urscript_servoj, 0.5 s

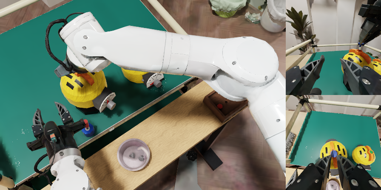R joints 5 -80 3 -62 150 42 -72, 606 23 268, 46 7 -88, 14 -99 0, 18. L joints 77 -48 -58 -121 -51 23 40, 536 153 236, 97 -12 -21, -12 -99 -1, 44. Camera 141 101 964, 36 -23 -90, -54 -84 0
servoj([0.0913, -1.4036, 0.0588, -1.0901, 2.6102, 0.7364, -1.2575]) # right
rq_move(202) # right
servoj([1.3367, -0.8450, -1.0142, -2.1077, -0.8950, 0.4018, 0.7025]) # left
rq_move(124) # left

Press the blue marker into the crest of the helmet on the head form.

servoj([0.0681, -1.4091, 0.0457, -1.0847, 2.5826, 0.7208, -1.2347]) # right
rq_move(255) # right
rq_move(123) # left
